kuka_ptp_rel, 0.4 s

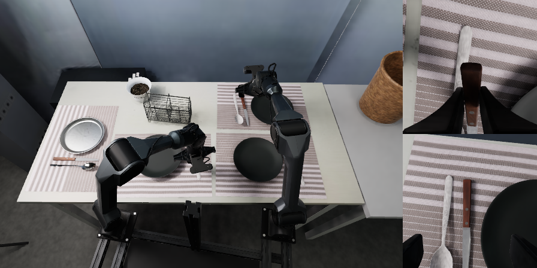R joints 16 125 -106 2 49 1, 540 -230 143, 47 4 -88, 8 -100 -1, 80. L joints -43 110 -74 1 56 115, 235 16 67, 5 1 -100, -25 97 0, 15. Camera -194 -10 958, 53 0 -85, 1 -100 0

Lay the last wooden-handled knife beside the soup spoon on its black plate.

R: GRIP(80.3)
L: PTP_REL {A1 -1.20, A2 -0.86, A3 2.96, A4 2.17, A5 -3.11, A6 -1.26}
L: GRIP(0.0)
